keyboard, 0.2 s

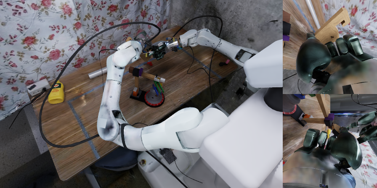R 35 706 806, -77 -12 -63, 57 -59 -57, 30, tips 42 -137 243, 42 -178 244, 37 -138 147, 59 -137 142, 72 -143 123. L -8 663 804, -37 77 52, 54 -28 79, 62, tips -39 137 233, -39 214 231, -9 153 138, 12 156 132, 27 165 118. Camera 1002, 0 81 59, 100 0 0

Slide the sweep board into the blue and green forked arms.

R> a4 r1 s4 z2 L> x43
